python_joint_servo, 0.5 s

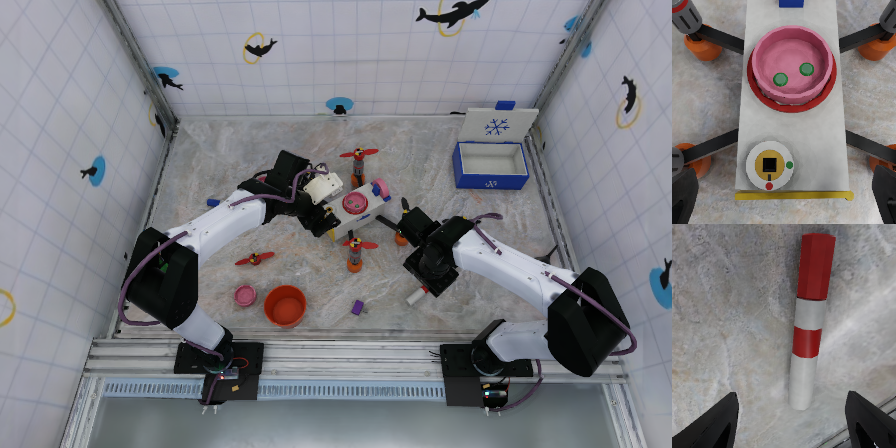R joints 40 76 48 -59 2 87, 171 -172 77, 8 0 -100, -74 -68 -6, 56. L joints -30 91 64 -27 18 23, 328 60 137, 33 -53 -78, -85 -53 0, 92. Camera -172 14 950, 49 2 -87, 1 -100 -2
right.servo_j([0.699, 1.328, 0.846, -1.022, 0.030, 1.519])
right.gripper.move(0.056)
left.servo_j([-0.529, 1.593, 1.114, -0.476, 0.306, 0.406])
left.gripper.move(0.092)

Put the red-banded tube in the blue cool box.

right.servo_j([0.685, 1.352, 0.883, -1.104, -0.014, 1.540])
left.servo_j([-0.531, 1.593, 1.114, -0.479, 0.308, 0.407])
